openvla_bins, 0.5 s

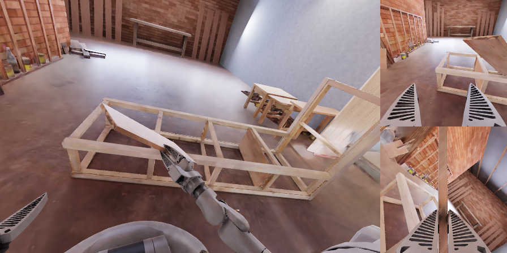R -118 104 700, -62 -53 58, 64 -77 -2, 21. L -417 175 350, -36 -25 90, 93 1 38, 119. Base. Head -23 36. Camera 985, 24 -81 -53

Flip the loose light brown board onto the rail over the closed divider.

113 145 180 161 154 84 0 128 128 128 128 128 128 252 128 128 128 128 128
